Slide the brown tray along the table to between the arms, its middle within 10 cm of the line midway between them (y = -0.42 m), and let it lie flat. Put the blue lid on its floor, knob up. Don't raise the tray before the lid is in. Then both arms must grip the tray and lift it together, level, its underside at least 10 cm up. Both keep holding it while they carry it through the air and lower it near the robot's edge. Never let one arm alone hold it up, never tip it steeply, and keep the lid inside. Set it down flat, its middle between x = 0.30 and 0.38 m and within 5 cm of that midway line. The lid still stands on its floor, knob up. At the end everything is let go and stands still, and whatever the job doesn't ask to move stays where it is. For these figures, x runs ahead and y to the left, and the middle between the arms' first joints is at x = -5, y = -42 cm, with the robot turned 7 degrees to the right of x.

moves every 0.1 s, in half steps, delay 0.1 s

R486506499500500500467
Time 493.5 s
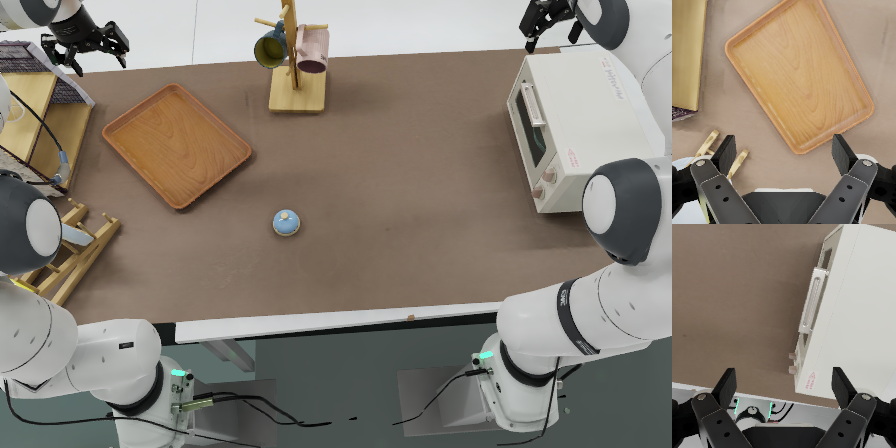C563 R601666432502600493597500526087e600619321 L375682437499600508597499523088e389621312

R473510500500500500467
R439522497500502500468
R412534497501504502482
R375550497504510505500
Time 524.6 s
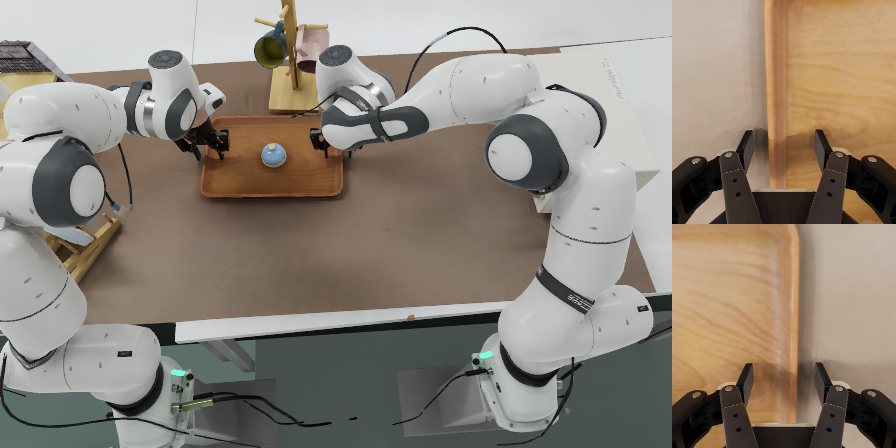C563 R498759436500600500600500501060e579644364 L412759436500600500600500501060e393631336

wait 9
R499498498500500500460 L499500498498500501460
R496498498500500500460 L500500497498500501460
R496498498500500500460 L502500499500500500460
R497498500500500500460 L502500499500500500460
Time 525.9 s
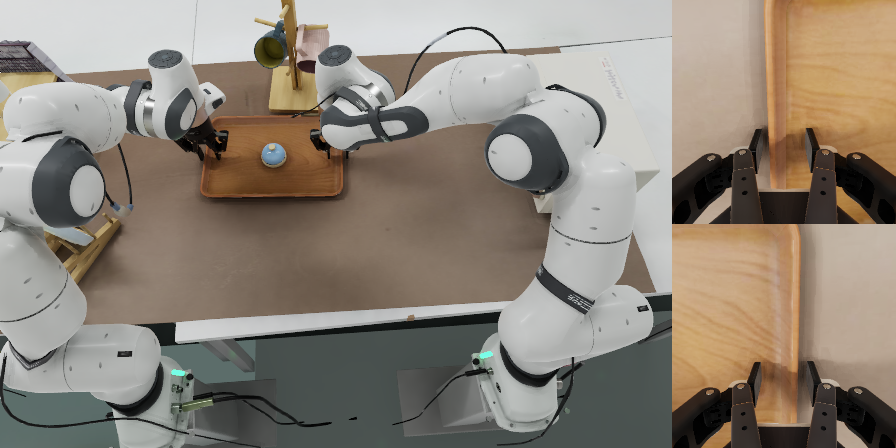C563 R497759436500600500600500500030e579644364 L412759436500600500600500500028e393631336

R498500501500500500470 L502500499500500500472
R494500500500500500478 L504500499499500498476
R494500500500500500478 L504500499499500498476
R494500500500500500478 L504500499500500500476
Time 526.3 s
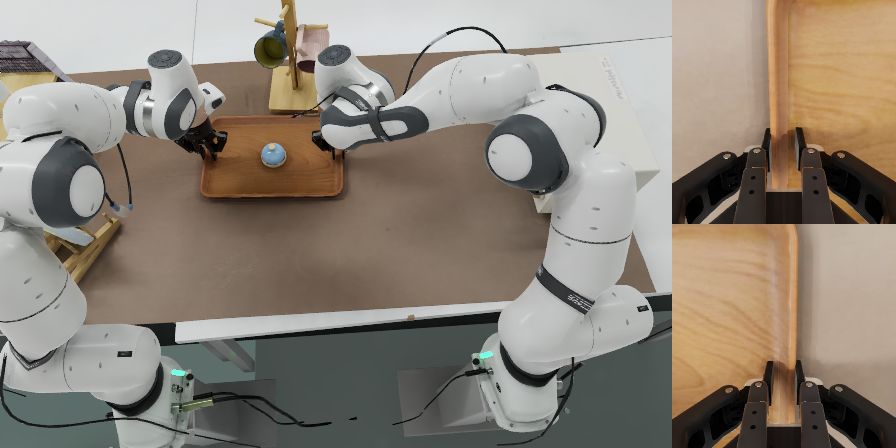C563 R498759436501600500600499501022e579644364 L411759436500600500600500501024e393631336

R494500500 L504500499
R494500500 L504500499
R494500500 L504500499
R494500500 L504500499
R494500500 L504500499
R494500500 L504500499
R494488500 L504490499
R494478500 L504480499
R494456500 L504458499
R494434500 L506436498
R496404498 L507406499
R497382497 L509386498
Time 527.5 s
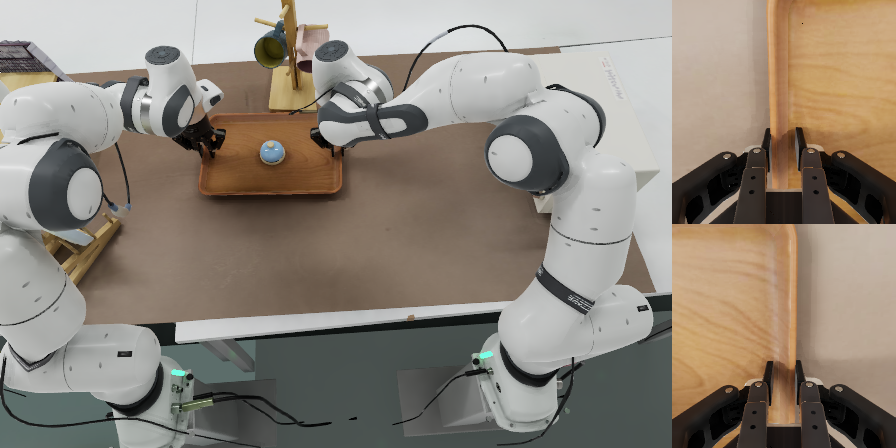C563 R497754437502600501600498501022e579643362 L410753436499600501600501501024e393629332

R505366488 L516372491
R513360478 L522368483
R529376451 L540386457496504495490
R543394428497500505490 L552404435498504494490
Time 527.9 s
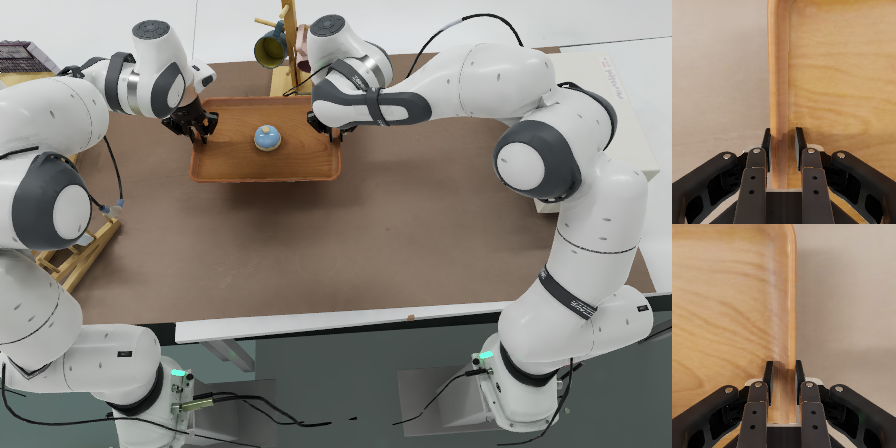C563 R497736435503600501600497501022e580637355 L410735434498600501600502502024e394624323

R556428403497500505490 L567438412498504494490
R567458385 L578466395498504494490
R574480374 L584488381498502494490
R574492372502498506490 L585496375
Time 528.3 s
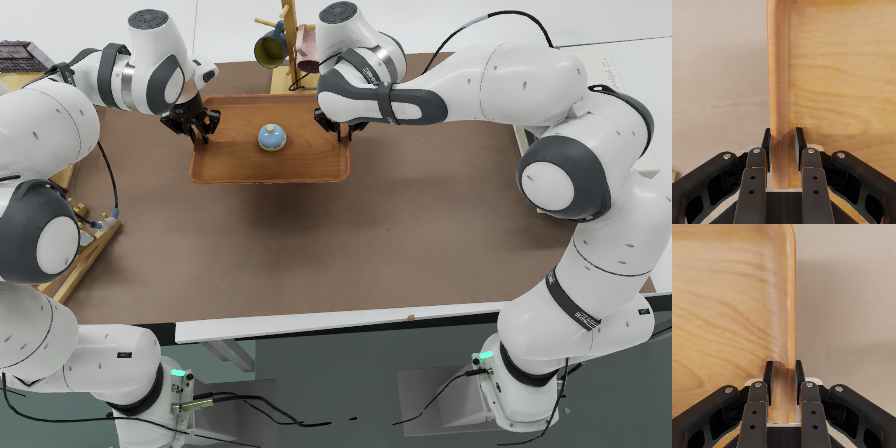C563 R503727425503600498600497500022e583629344 L416727424498600500600502501024e395621313

R572496373505498506490 L582498378
R569496376507498508490 L582496381
R564496391508498506490 L576496396
R559494403509498508490 L570494410505502496490
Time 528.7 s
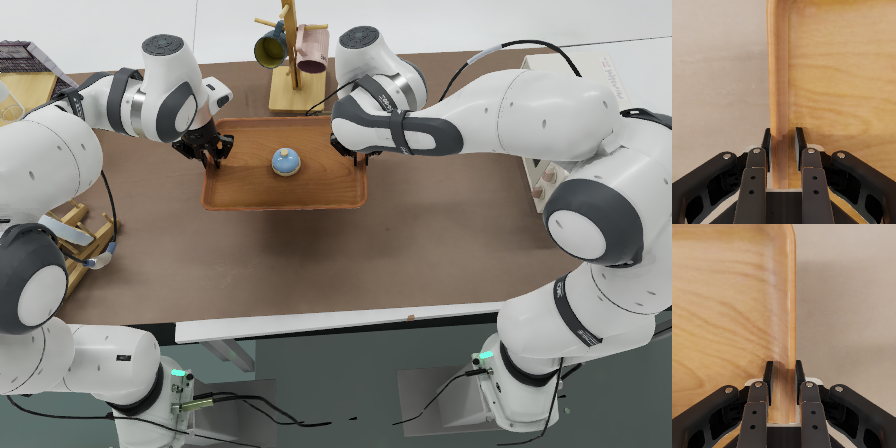C563 R512727407504600496600496500022e586621326 L426727406498600498600502501024e396619300

R547494429509498508490 L558494433505502496490
R536496447509498508490 L549496452505502496490
R523496469507498508490 L536498474505502496490
R514498485507498508490 L528498489505502496490
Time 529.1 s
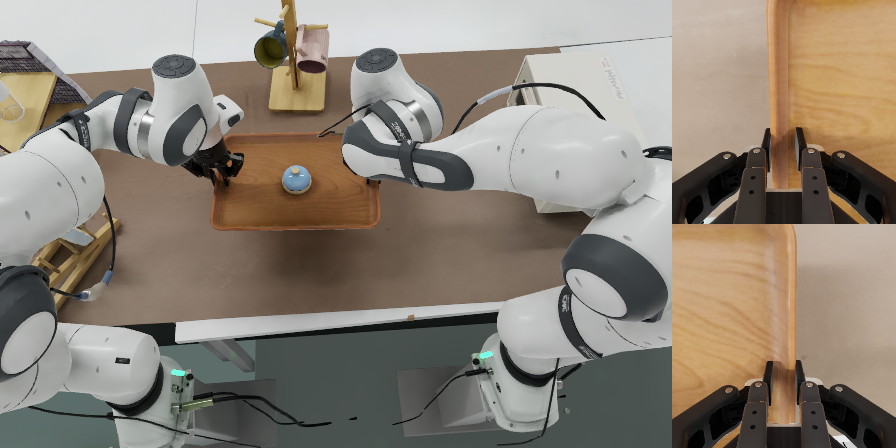C563 R519726396504600498600496500022e587619311 L432727395498600498600502501024e396618290

R507498496505498509490 L521498497
R506498500504498507490 L518498503
R506498500504498507490 L518498503
R506498500504498507490 L518498503
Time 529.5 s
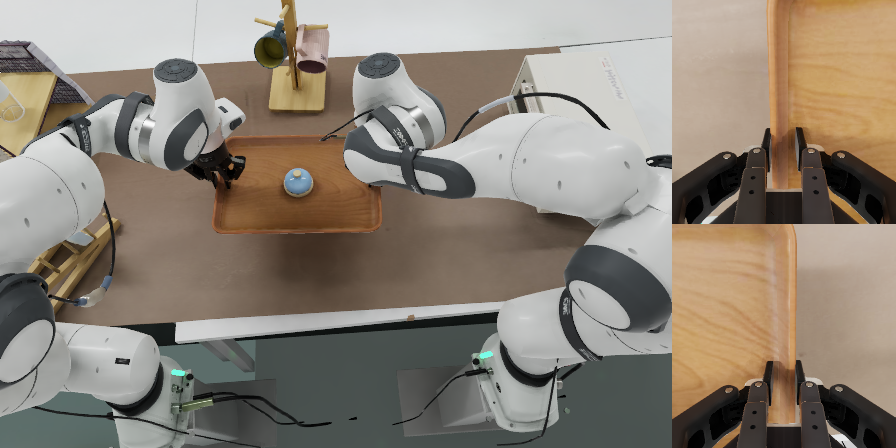C563 R519726394504600499600496500022e588619308 L432727394498600499600502501024e396618288

R506496500504498507490 L518498503
R504496502504500505490 L518496503
R503496503 L515496502
R500496503 L513496502
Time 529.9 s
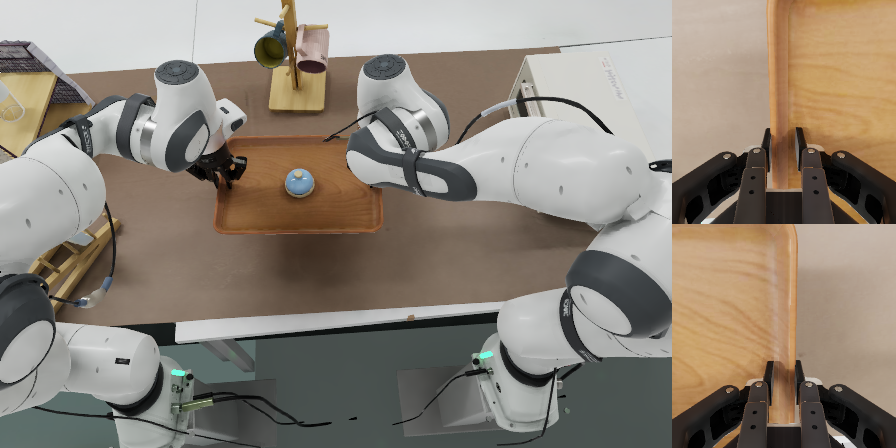C563 R520726394502600499600498500021e588619306 L433727394498600500600502500024e397618288

R498496504 L513496502
R498496504 L513496502
R498506504 L513504502
R498516504 L513514502
R498536504 L513534502
R498554504 L511552501
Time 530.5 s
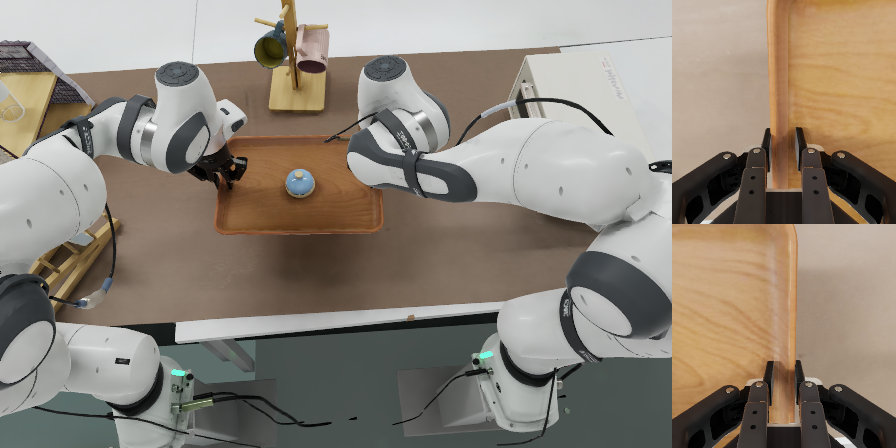C563 R520727394502600500600498500021e588619306 L433728394498600500600502500024e397618289

R497580503 L510578502
R498598504 L510596505
R498610507 L509608508
R498614510 L509612511
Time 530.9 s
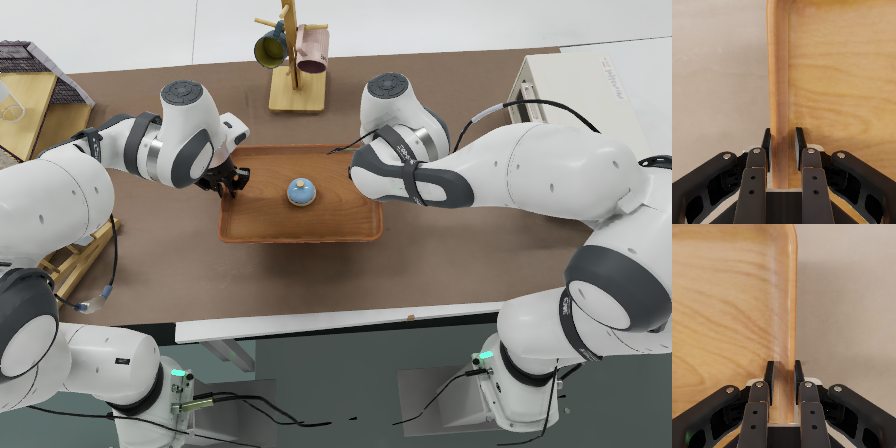C563 R521738393500600501600500501020e587619311 L434739393499600501600501501024e397618293

R496604511 L509600513
R494592511 L508586515
R491568511 L506562516
R491550511 L505544517
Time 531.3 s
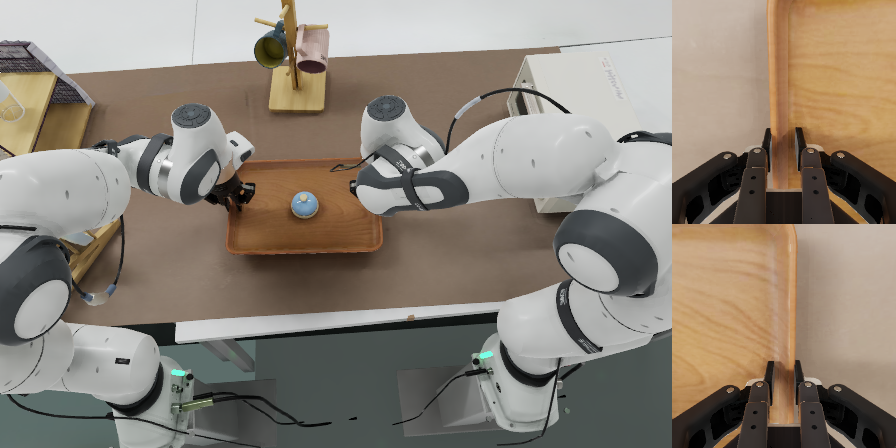C563 R521752393501600500600499502020e586620320 L434753392500600500600500501024e398619302

R491536511 L505528517
R492526509 L506520516
R492522509 L505516514
R494522508 L506516513
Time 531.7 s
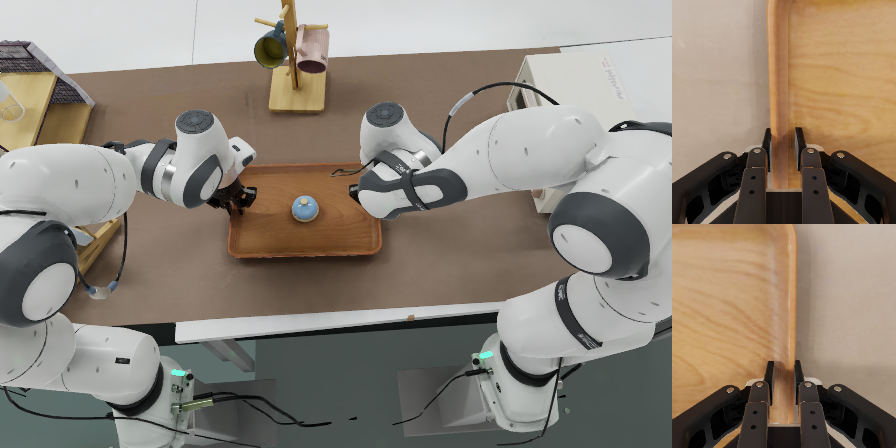C563 R521755394501600499600499502020e586621324 L434756393500600500600500501024e398620305

R494524508 L506518513
R492526507 L506520513
R494528508 L506522513
R494528508 L506522513
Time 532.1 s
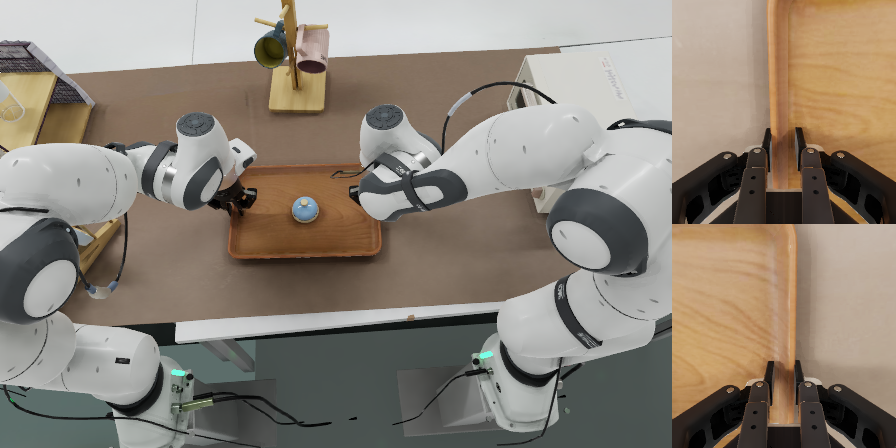C563 R521757394501600500600499502020e586621325 L434758393500600500600500501024e399620306

R494524508 L508518515
R494520508 L508514515
R494516508 L508510515
R494514508 L508510515
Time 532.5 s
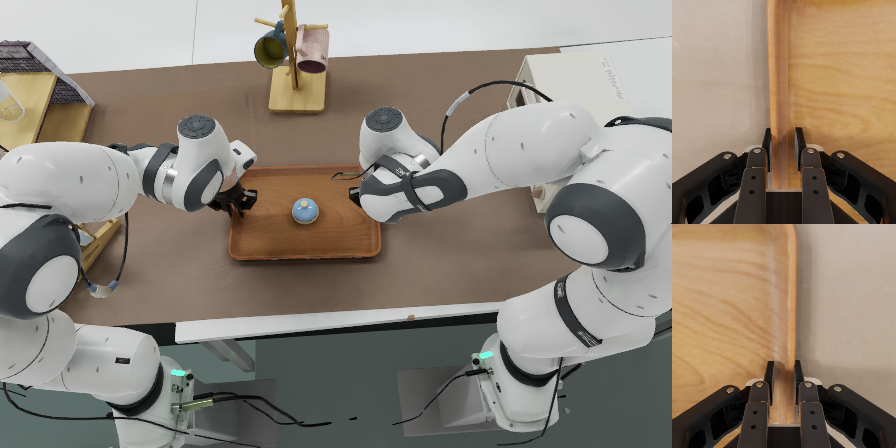C563 R521758394501600500600499502020e586621327 L434759393500600500600500501024e399620307

R494514508 L508510515
R494514508 L508510515
R494514508 L508510515
R494512508 L508510515
R492512507 L508510515
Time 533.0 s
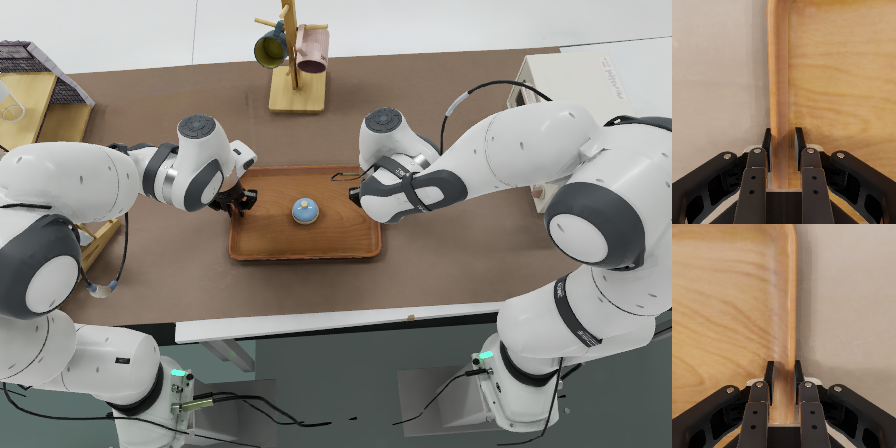C563 R521758394501600500600499502021e586621327 L434759393500600500600500501024e399620307

R492510507 L508510515
R492510507 L508510515
R492506507501502502539 L508506515500502500537
R492500507501502502539 L508504515500502500537
R492500507501502502539 L508504515500502500537
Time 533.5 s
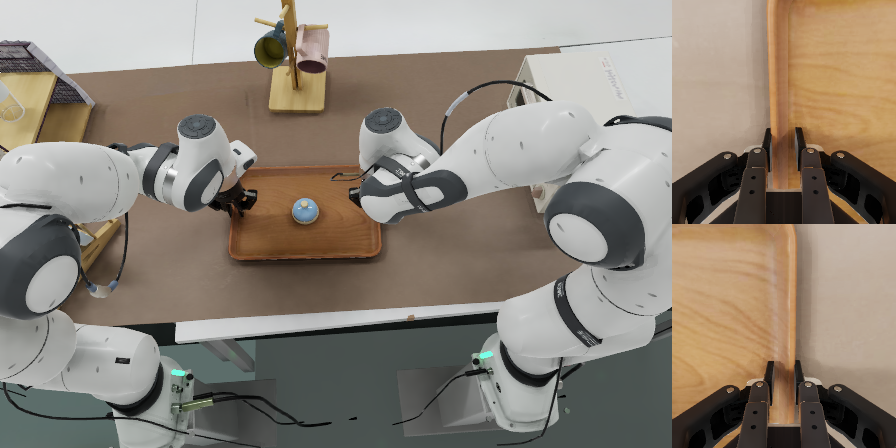C563 R520758394500600501600500501028e586621327 L434759393500600500600500501033e399620307

R498502504498502501531 L505504514498502501527
R504492502497502500519 L498492515498500501515
R506482500496502498507 L495480518
R510456499 L490454516
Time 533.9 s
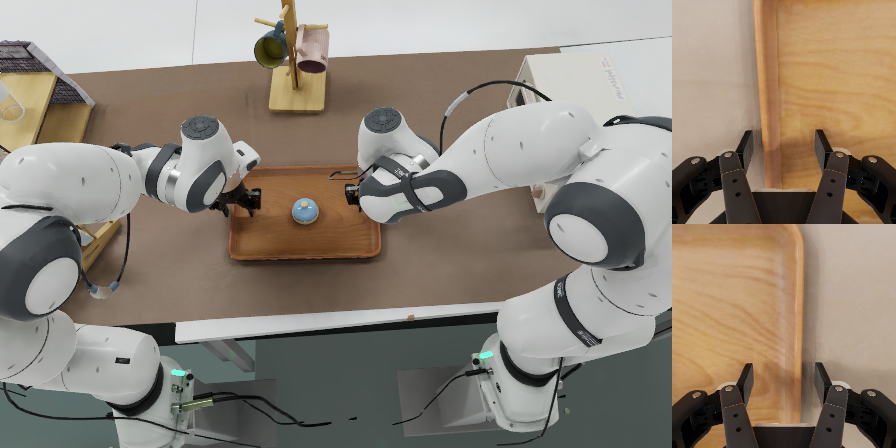C563 R519757395499600502600501501060e586621327 L436759392500600501600500500060e399620307

R513430497 L488428513
R532398494 L471396509
R549376492 L460372506
R566380490 L443376502
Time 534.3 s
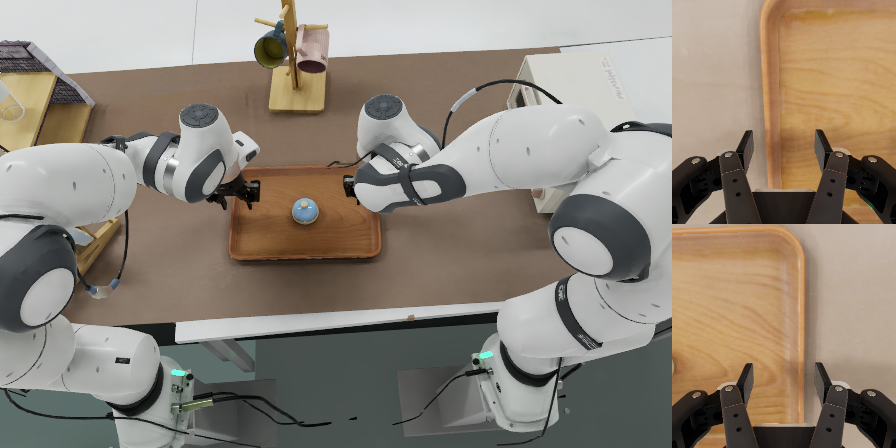C563 R518749396498600500600502500059e586620321 L435750394499600500600501501060e398619302

R576392489 L435388501
R569422488 L441416499
R559446486 L452442497496502495500
R544474483 L470468499496504495500
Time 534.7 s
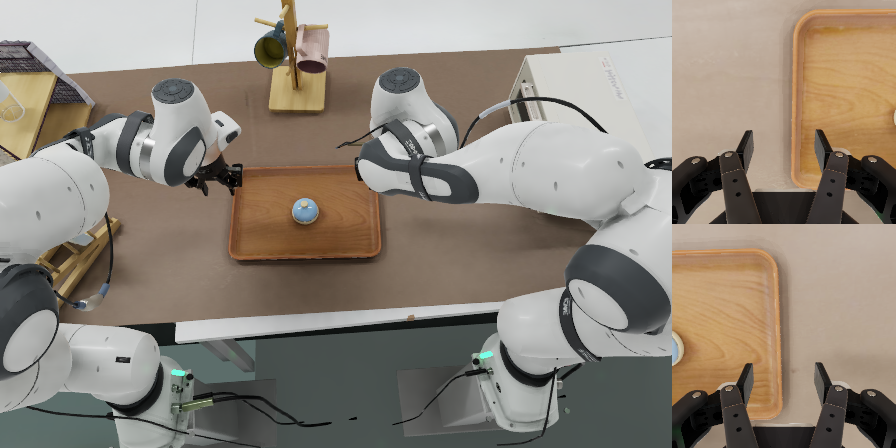C563 R525733397500600502600500500059e588619307 L428735394498600502600502502060e397618290

R534494481 L482484500496504495500
R525502480 L490492501496504495500
R523504480494498500500 L492494499496504495500
R521504482 L490494501496504495500
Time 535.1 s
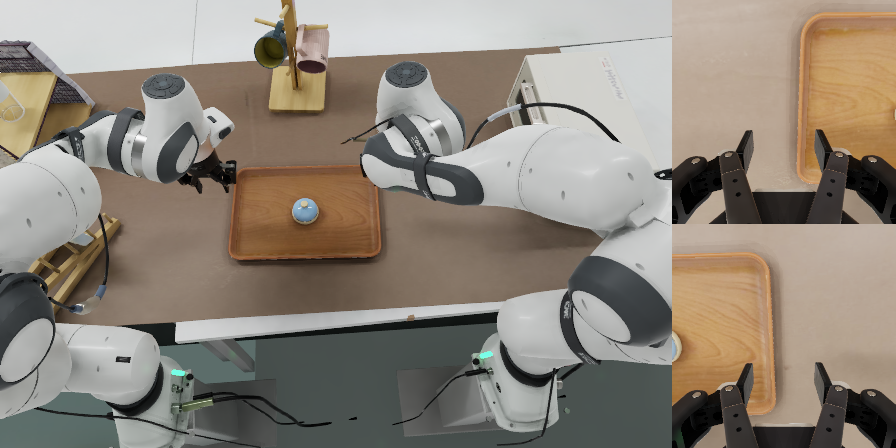C563 R527731397500600503600500500059e589618304 L426733394498600502600502502060e396618288

R521502482 L490494501496504495500
R520500483 L490494501
R515498490 L493494501
R508496493 L498494501
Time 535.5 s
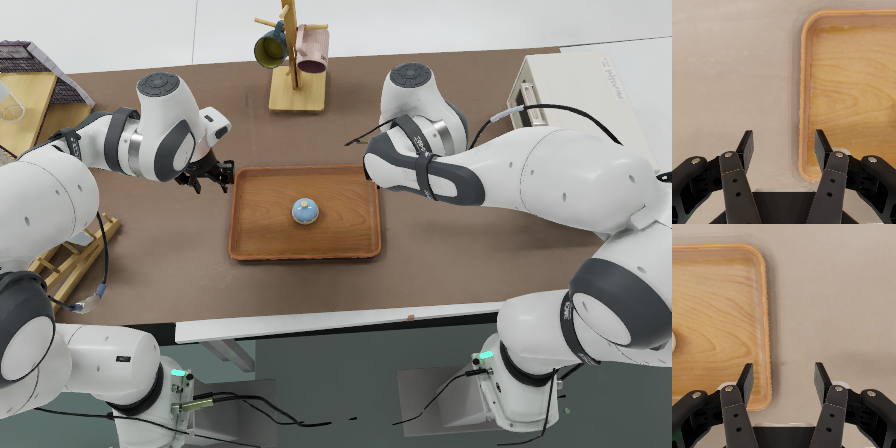C563 R530731395500600500600500501059e589619302 L425732394500600500600500501060e396618288

R503498497 L501496502
hold
hold
hold
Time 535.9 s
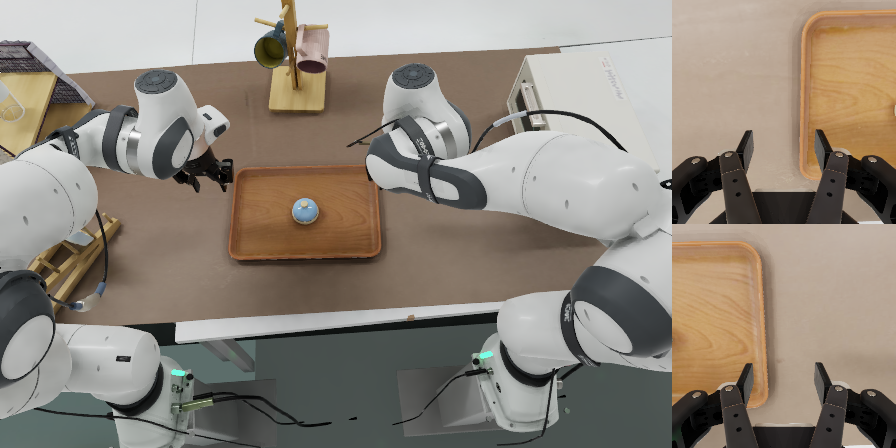C563 R530731394500600501600500501059e589619301 L425732394500600500600500500060e396618288

hold
hold
hold
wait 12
R497498503
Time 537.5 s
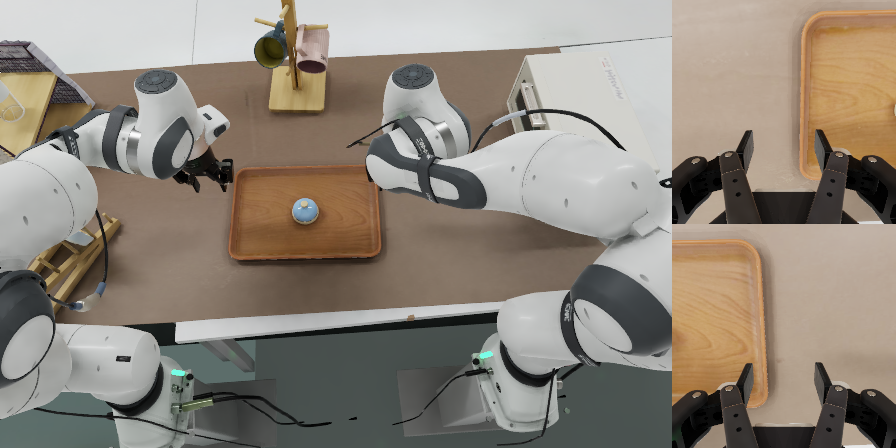C563 R530731394500600500600500501059e589619301 L425732394500600500600500500060e396618288

R497498503
R497498503
R497498503
R498498504
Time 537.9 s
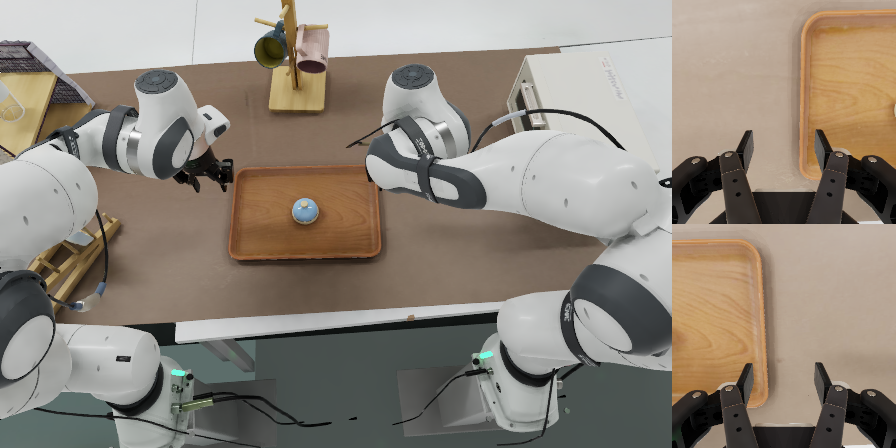C563 R530731394500600500600500501059e589619301 L425732394500600500600500500060e396618288

hold
hold
